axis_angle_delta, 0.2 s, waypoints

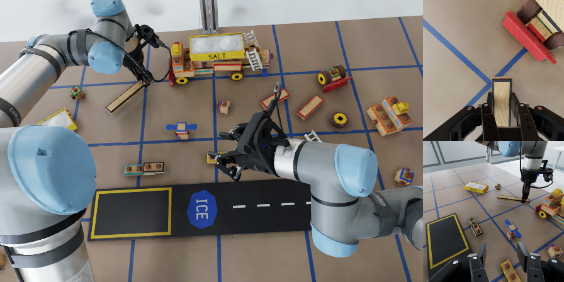R 440 -17 216, 41 71 -57, 87 -50 0, 51. L 769 237 37, -1 0 -100, -72 -69 0, 32. Camera 197 -27 807, 40 4 -92, -3 -100 -6

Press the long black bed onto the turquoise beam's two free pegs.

right position: 0.0 0.0 0.0; gripper: 5.0
left position: 0.1 -0.1 0.8; rotation: -0.13 -0.99 -0.04 0.4; gripper: 0.0
